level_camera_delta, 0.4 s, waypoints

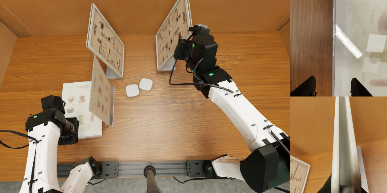R 145 520 417, -18 39 90, 94 33 4, 8. L -307 699 75, -11 99 -7, -10 6 99, 40. Camera 793, 0 94 34, 100 0 0

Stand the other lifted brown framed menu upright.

R501535497494500498492 L500500500500500500499
